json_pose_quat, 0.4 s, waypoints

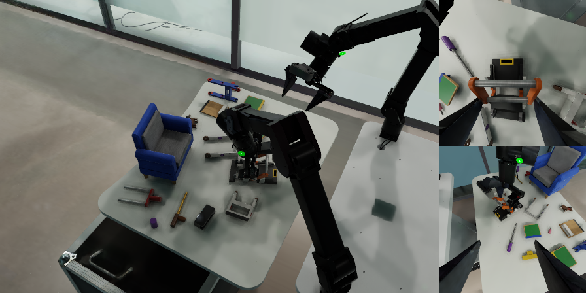R 297 -176 189, 25 72 -65, 95 -33 0, 94. L 336 21 58, -24 -25 -94, -35 92 -16, 84. Camera 58 757 1024, 32 -58 -75, -88 -48 0
{"right": {"position": [0.297, -0.176, 0.189], "rotation": [0.243, -0.740, -0.527, -0.340], "gripper": 0.094}, "left": {"position": [0.336, 0.021, 0.058], "rotation": [0.141, 0.167, -0.970, 0.104], "gripper": 0.084}}

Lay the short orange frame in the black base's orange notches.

{"right": {"position": [0.296, -0.175, 0.190], "rotation": [0.246, -0.738, -0.527, -0.341]}, "left": {"position": [0.336, 0.019, 0.057], "rotation": [0.140, 0.170, -0.970, 0.105], "gripper": 0.044}}
